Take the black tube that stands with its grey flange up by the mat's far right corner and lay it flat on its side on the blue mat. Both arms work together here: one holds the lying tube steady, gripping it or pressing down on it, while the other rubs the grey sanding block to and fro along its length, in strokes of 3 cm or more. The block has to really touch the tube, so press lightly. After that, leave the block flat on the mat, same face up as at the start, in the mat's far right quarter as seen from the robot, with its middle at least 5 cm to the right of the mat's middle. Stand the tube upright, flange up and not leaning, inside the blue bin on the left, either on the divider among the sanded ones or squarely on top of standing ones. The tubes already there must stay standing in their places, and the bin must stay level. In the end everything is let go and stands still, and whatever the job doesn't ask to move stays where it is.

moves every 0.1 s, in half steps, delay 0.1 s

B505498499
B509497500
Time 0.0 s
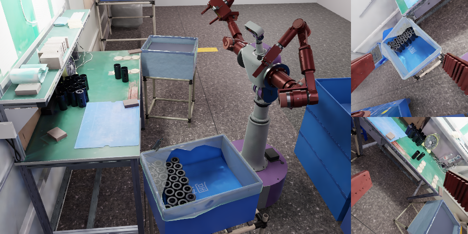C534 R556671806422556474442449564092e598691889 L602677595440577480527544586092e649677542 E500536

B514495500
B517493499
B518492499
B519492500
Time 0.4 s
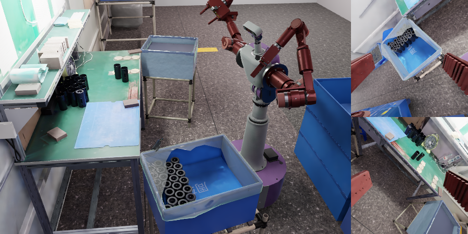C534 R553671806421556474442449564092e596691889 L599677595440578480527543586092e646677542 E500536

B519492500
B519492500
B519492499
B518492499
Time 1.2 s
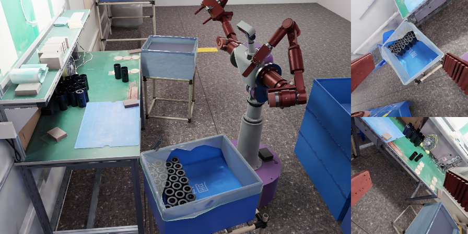C534 R544671807421556474442449564092e586691889 L589677595440577480527543586092e636677542 E500536

B519492499
B519492499
B519492499
B518492500
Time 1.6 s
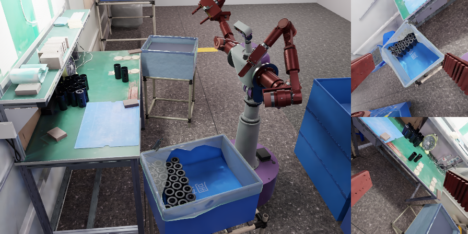C534 R539671807421556474442449564092e582691890 L584677595440577480527543586092e631677542 E500536

B518492500
B518492499
B518492499
B519492500
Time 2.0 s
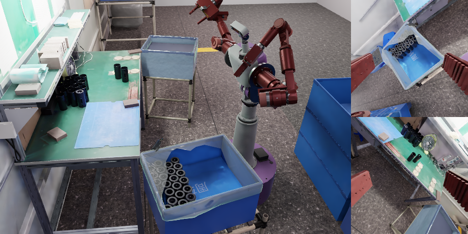C534 R534671807421556474442449564092e577691890 L579677596440577480527543586092e626677543 E500536

B519492500
B519492500
B519492499
B518492499
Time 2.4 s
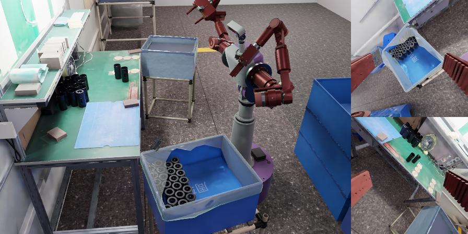C534 R529671807421556474442449564092e572691890 L574677596440577480527543586092e621677543 E500536

B518492499
B518492500
B518492500
B519493499
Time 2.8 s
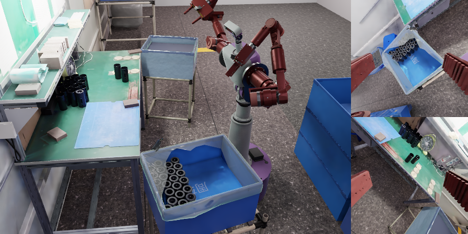C534 R524671808421556474443449564092e567691891 L569677596440577480527543586092e616677543 E500536

B519493499
B519493500
B519492500
B518492500
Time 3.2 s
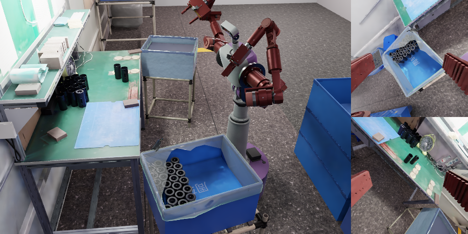C534 R520671808421556474443449564092e563691891 L565677596440577480528543586092e611677543 E500536

B518492499
B518492499
B519492500
B519492500
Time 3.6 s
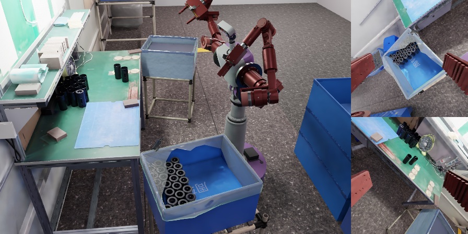C534 R514671808421556474443449564092e557691891 L559677597440577480528543586092e606677543 E500536

B519492499
B519492499
B518492500
B518492500
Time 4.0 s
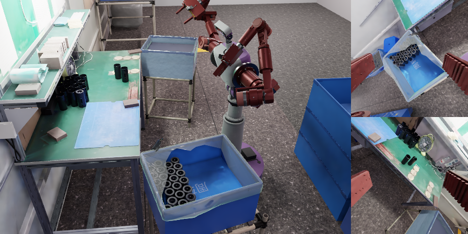C534 R509671809421556474443449564092e553691891 L554677597440577480528543586092e601677544 E500536

B518492499
B518492499
B519492500
B519492500
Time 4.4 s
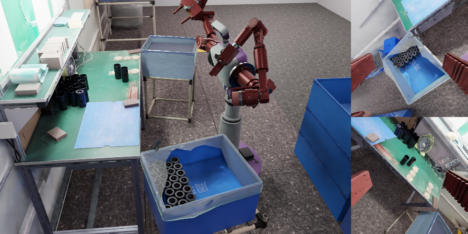C534 R505671809421556474443449564092e548691892 L549677597440577480528543586092e596677544 E500536

B519492499
B519492499
B518492500
B518493500
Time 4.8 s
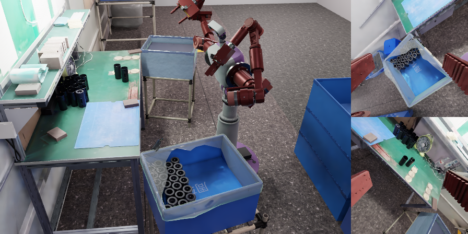C534 R500671809421556474443449564092e543691892 L544677597440577480528543586092e591677544 E500536

B518493499
B518493499
B519492500
B519492500
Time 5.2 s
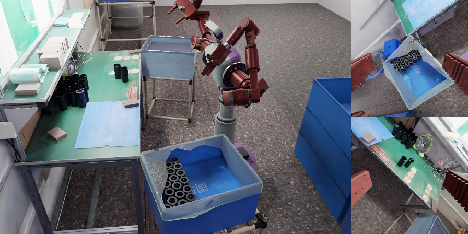C534 R496671809421556475443449564092e539691892 L540677598440577480528543586092e586677544 E500536

B519492499
B519492499
B518492500
B518492500
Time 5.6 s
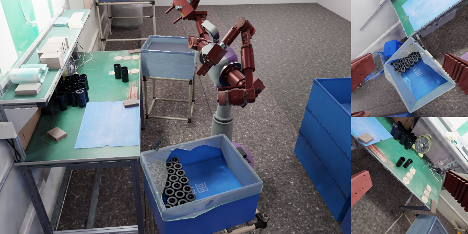C534 R491671810421556475443449564092e534691892 L535677598440577480528543586092e581677545 E500536

B518492499
B519492499
B519492500
B519492500
